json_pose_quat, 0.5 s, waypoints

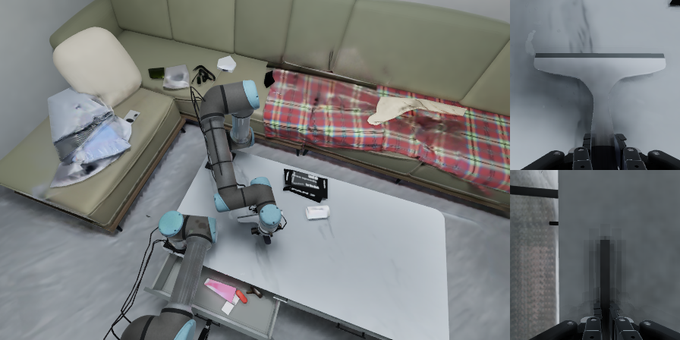R 276 -574 57, 0 100 -3, 1 3 100, 11. L 413 -136 347, -4 6 -100, 87 49 -1, 28. Camera 463 -425 1453, -16 46 -87, 94 33 0
{"right": {"position": [0.276, -0.574, 0.057], "rotation": [0.000, -0.004, -0.716, -0.698], "gripper": 0.011}, "left": {"position": [0.413, -0.136, 0.347], "rotation": [0.031, -0.506, -0.862, -0.015], "gripper": 0.028}}

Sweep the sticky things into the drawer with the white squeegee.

{"right": {"position": [0.276, -0.573, 0.057], "rotation": [-0.001, -0.004, -0.717, -0.697], "gripper": 0.000}, "left": {"position": [0.414, -0.126, 0.346], "rotation": [0.038, -0.500, -0.865, -0.022], "gripper": 0.000}}
